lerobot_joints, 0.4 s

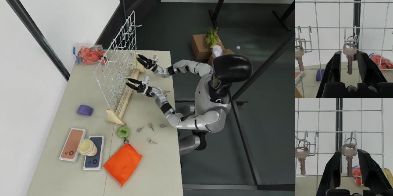R joints -48 -49 73 45 72 -73 -25, 406 -270 228, 81 -11 58, -14 -99 0, 24. L joints -61 -1 -46 34 -23 -11 46, 435 -72 233, 93 -15 33, -16 -99 -1, 24. Camera 276 420 885, 6 -52 -85, -99 -11 0
{"right_j1.pos": -47.5, "right_j2.pos": -49.1, "right_j3.pos": 72.9, "right_j4.pos": 45.2, "right_j5.pos": 72.3, "right_j6.pos": -73.0, "right_j7.pos": -25.3, "right_grip.pos": 29, "left_j1.pos": -61.4, "left_j2.pos": -0.8, "left_j3.pos": -45.8, "left_j4.pos": 34.3, "left_j5.pos": -22.5, "left_j6.pos": -10.6, "left_j7.pos": 46.2, "left_grip.pos": 29}

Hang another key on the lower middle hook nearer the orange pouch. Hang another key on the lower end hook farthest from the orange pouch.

{"right_j1.pos": -47.6, "right_j2.pos": -49.1, "right_j3.pos": 72.8, "right_j4.pos": 45.2, "right_j5.pos": 72.3, "right_j6.pos": -72.8, "right_j7.pos": -25.4, "right_grip.pos": 46, "left_j1.pos": -61.4, "left_j2.pos": -0.8, "left_j3.pos": -45.7, "left_j4.pos": 34.7, "left_j5.pos": -23.0, "left_j6.pos": -11.3, "left_j7.pos": 45.5, "left_grip.pos": 46}
